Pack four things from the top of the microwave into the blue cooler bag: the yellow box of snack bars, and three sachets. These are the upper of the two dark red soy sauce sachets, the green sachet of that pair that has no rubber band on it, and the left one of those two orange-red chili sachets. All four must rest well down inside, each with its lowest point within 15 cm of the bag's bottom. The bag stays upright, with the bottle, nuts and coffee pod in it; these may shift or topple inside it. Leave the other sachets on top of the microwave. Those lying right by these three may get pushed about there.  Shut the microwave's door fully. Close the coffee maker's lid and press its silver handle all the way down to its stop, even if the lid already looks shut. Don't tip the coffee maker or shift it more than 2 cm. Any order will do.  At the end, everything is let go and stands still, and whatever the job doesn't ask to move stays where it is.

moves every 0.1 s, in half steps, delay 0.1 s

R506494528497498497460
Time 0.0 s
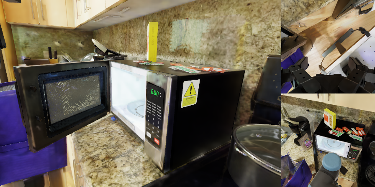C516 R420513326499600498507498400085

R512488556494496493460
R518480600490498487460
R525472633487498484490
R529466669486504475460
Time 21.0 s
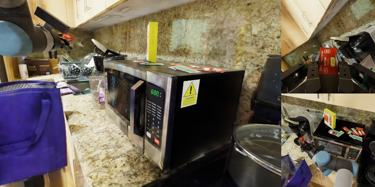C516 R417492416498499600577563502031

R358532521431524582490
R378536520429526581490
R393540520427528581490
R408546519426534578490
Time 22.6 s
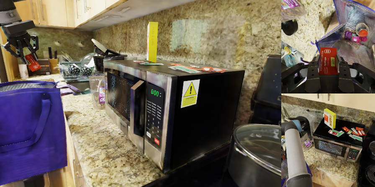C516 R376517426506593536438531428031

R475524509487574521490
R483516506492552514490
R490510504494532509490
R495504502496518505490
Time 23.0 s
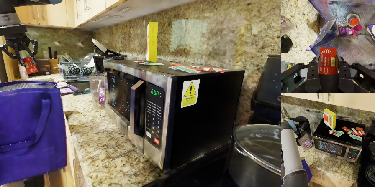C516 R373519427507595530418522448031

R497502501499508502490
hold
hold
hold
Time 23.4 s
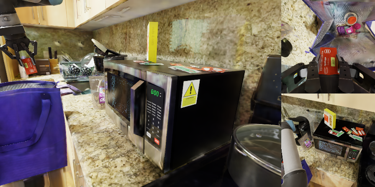C516 R373520427507595529416521451031

hold
hold
R496530500
R493558501
R489604500500502500490
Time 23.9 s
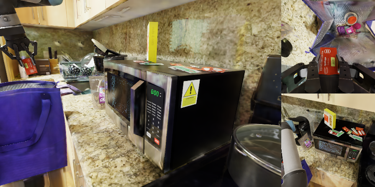C516 R373521427507595529416521451031

R485640500
R486672503
R488694504
R491708507
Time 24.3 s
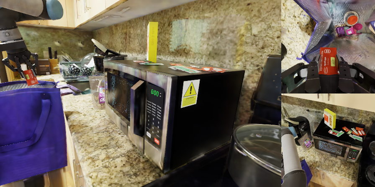C516 R371538428508595529415522451031

R493716508
R494720509
R496722509
R496722509
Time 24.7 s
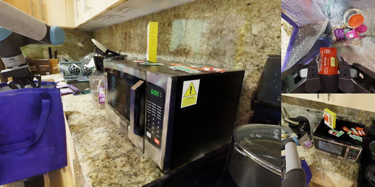C516 R371564429508595529415522452031

R496720509
R497706507
R496690505
R496658505
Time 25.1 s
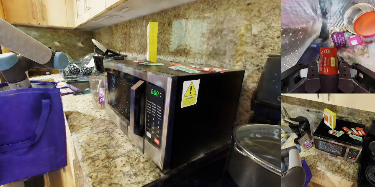C516 R370587430508595529415522452031

R497632503
R497590501
R498558499
R499534497
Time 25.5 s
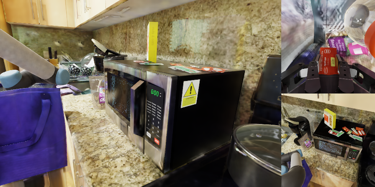C516 R370603431508595529415522452031

R499518497
R501508498
hold
hold
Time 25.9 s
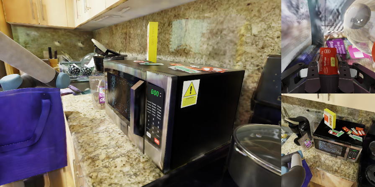C516 R370607431508595529415522452031

R500496500
R500494500
R500494500
R500496500
R502496501
R501496503
R501496503
R501496503
R501496503500500500514
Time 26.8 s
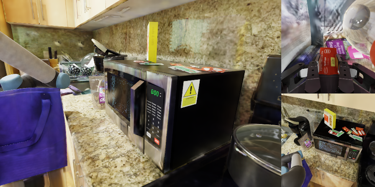C516 R370606430508596529415521451031

R501498503500500500513
R501498503500500500513
R501498503500500500513
R499500502500500500513
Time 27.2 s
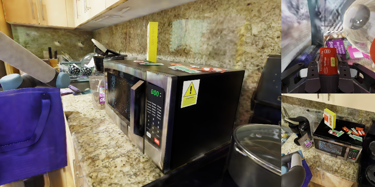C516 R370606431508596529415521451044

hold
hold
hold
hold
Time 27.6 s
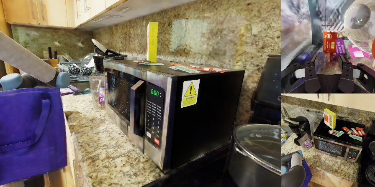C516 R370606431508595529415521451044

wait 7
R501466496
R502432494
R503378493
R504336491
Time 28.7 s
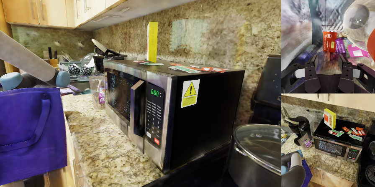C516 R370602430507596528415521451044

R504298489
R506272490
R507256488
R508248486
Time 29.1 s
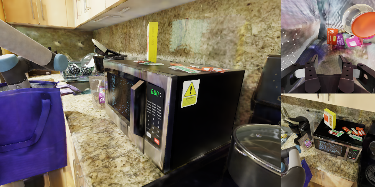C516 R370579429507596528415521451044

R508242486
R508240486
R507240488507500503500
R508240490512498503500
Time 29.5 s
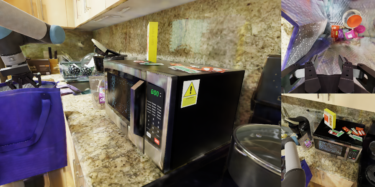C516 R370549428507596528415521451044

R532250485538498509500
R556262479561496514500
R585294470585492513500
R608322461605488507500
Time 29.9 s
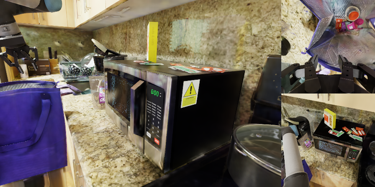C516 R374520427503590544415525454044

R626350455614482494500
R635370448620478481500
R646388446616476462500
R654400443613474448500
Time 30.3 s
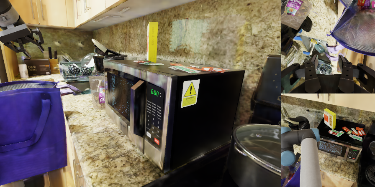C516 R390503423499559580418546465044

R667414442605472432500
R677426439597472420500
R690442440582472408500
R699456439573472398500
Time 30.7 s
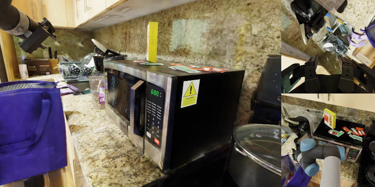C516 R411493417499519598438577484044

R709470439559470390500
R718482440550470384500
R723494443537468381500
R724500445529466380500
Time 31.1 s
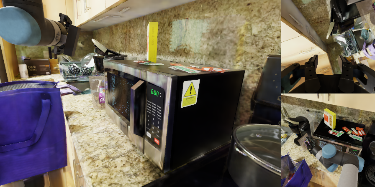C516 R436489411490496599480598502044

R725502448519464378500
R725504448510462377500
R723506449502460376500
R720508450498460376500
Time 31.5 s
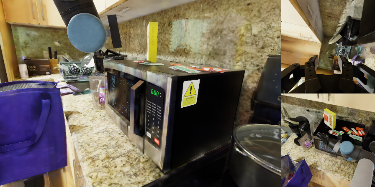C516 R462488406472497596529595511044

R711516457491458378500
R704522463486458378500
R688532476483456381500
R678540487480456384500
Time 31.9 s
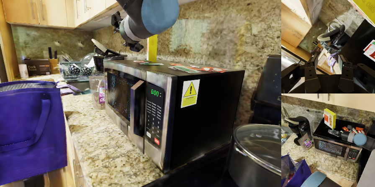C516 R487490402459519589569570517044

R654546497478458392500
R637548503478462403500
R609544507481468419500
R589538510484474433500
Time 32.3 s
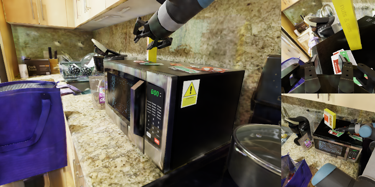C516 R505496401458545579589537527044

R560526507489482452500
R539516505495490470500
R521508502496494483500
R510502502499498491500
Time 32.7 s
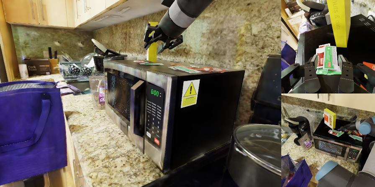C516 R511499402462555574592521532044

R506500500
hold
hold
hold
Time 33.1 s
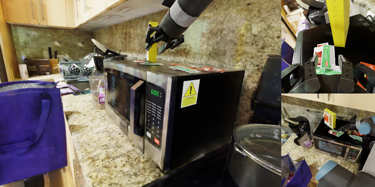C516 R512499402463556574593519532044

hold
hold
R490512515500502500505
R482526529500502500505
R474542543500504500505
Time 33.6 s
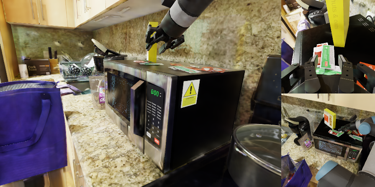C516 R512500403463556574593519532044

R468552552500504500505
R470550548
R472546543
R480530529
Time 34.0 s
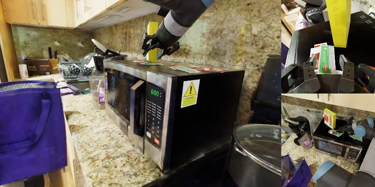C516 R509507409464557574593519531049

R486518518
R490506509
R493500506
R495498502
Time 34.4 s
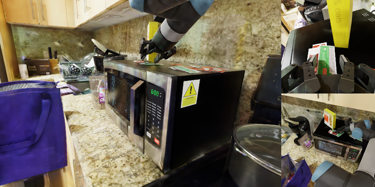C516 R508509411465557574593519530049

R495498502
R496498500
hold
hold
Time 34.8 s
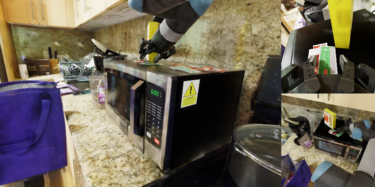C516 R507509411464556575593519530049

hold
hold
R503500499500500500460
R503500499500500500460
R503500499500500500460
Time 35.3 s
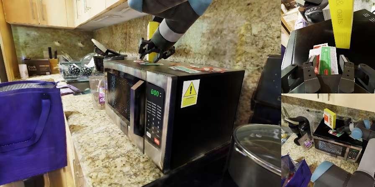C516 R507509411464556574593519530049

hold
R503500499500500500460
R503500499500500500468
R502500501500500500469
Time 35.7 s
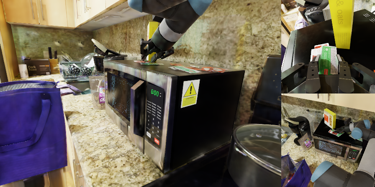C516 R507509411464556575593519530031

R502502501500500500469
hold
R502504501
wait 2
R501486496
R502470494
R502450490
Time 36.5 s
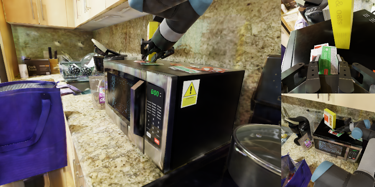C516 R507508411464556574593519530031

R503436488
R502444490
R501456492
R500470496
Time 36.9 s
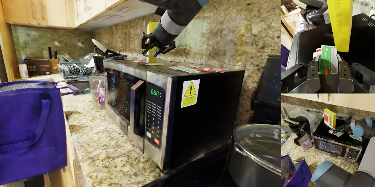C516 R508503410464556574593520530031

R499480497
R499486497
R499490497
R499494497
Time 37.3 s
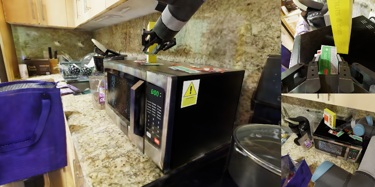C516 R508501410464556574593520530031

R498496499
hold
hold
hold
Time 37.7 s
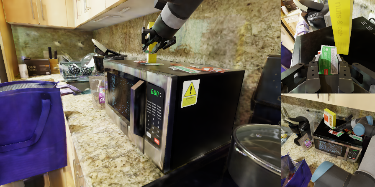C516 R508500410464556575593519530031

R500504500
R500506500
R500504500
R500504500
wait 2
R471488486510498506490
R443476471523496512490
R393460460540498523490
R355448453554502532490
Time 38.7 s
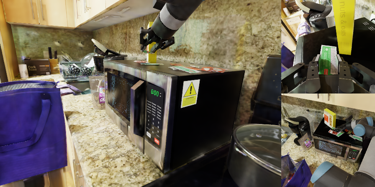C516 R503499408462551577592520533031

R317450468561514548490
R291454483563524564490
R275464503556534576490
R267474517548542584490
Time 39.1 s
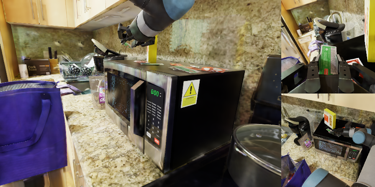C516 R481493405458521588588531535031

R272482527534546582490
R321490523521538566490
R319494527513538565490
R311498530497540566490
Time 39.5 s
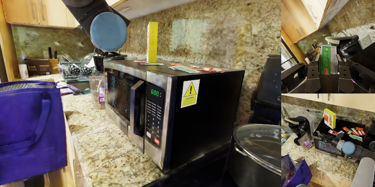C516 R455490408471496596579555526031

R293498534490542569490
R276504538470544576490
R267512538454542583490
R273526539437538587490
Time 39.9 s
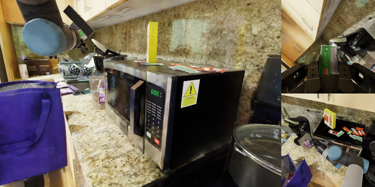C516 R431489413490495599562578510030

R281538537423534590490
R301550535414532591490
R319554533408532590490
R339560531404536589490
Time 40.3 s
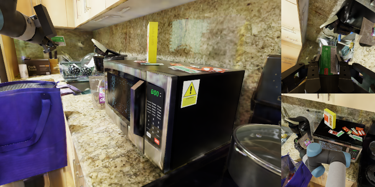C516 R406494418501525597527593476030

R356566531403542586490
R368572529400550577490
R376576530397554569490
R380584532396562555490
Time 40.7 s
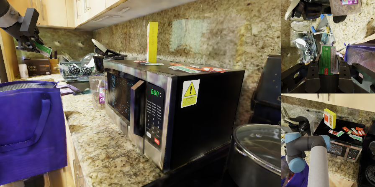C516 R391501422501558582491581443030

R382590532394568544490
R396616528406582540490
R412640521421596537490
R438664514445602534490
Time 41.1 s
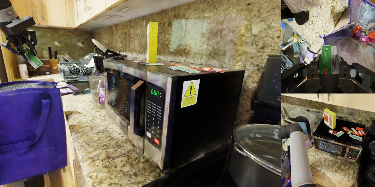C516 R376515426503589545452541423030

R461680510466606532490
R477696508482584523490
R486708509491562516490
R490718509496538509490
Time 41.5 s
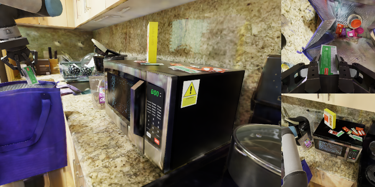C516 R371536427507595530420524444030

R492724510498520506490
R494726510499510504490
R494728510
R494728510
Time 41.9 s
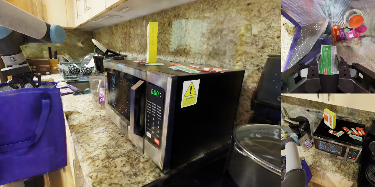C516 R371563429507595529415522452030

R492728510
R493712508
R493698508
R493666506
